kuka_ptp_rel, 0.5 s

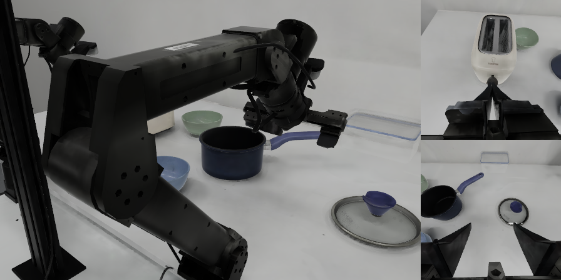R joints 2 46 52 -47 0 -1, 262 -300 192, 71 2 -70, 3 -100 0, 87. L joints 8 50 47 -45 2 1, 262 325 165, 65 6 -76, 9 -100 0, 0. Camera -300 -555 433, 71 59 -38, 64 -77 0

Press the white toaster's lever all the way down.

R: GRIP(87.4)
L: PTP_REL {A1 0.09, A2 -1.09, A3 -8.88, A4 7.95, A5 0.06, A6 0.07}
